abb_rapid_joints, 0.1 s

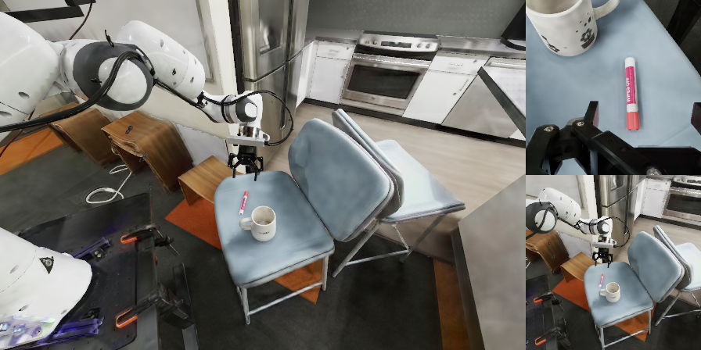R joints 30 66 -5 -67 -11 100 -24, 555 210 111, -36 -47 -80, -81 59 1, 88. Camera 390 -323 695, 30 64 -71, 90 -44 -1
MoveAbsJ [30.3,65.7,-5.3,-67.4,-10.7,100.0,-23.6], vmax, fine, tool0;
g_MoveTo 88.4;

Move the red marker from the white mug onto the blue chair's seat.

MoveAbsJ [30.9,64.9,-5.5,-67.9,-11.3,98.9,-23.4], vmax, fine, tool0;
